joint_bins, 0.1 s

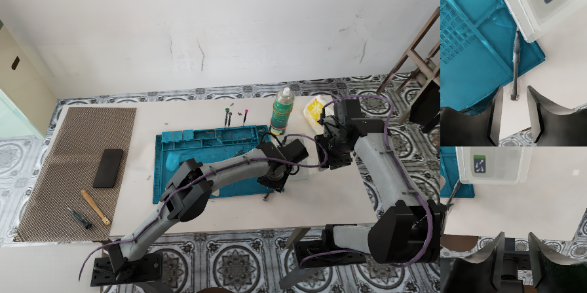R joints -4 70 61 -62 -2 -5, 227 -323 161, 32 1 -95, 4 -100 0, 33. L joints -66 141 125 -55 -10 -30, 225 -164 47, 28 -22 -94, -56 -83 2, 32. Camera -172 34 906, 56 -3 -83, -8 -100 -1

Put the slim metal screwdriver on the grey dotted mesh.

128 128 128 128 128 128 98 128 129 126 129 128 128 83
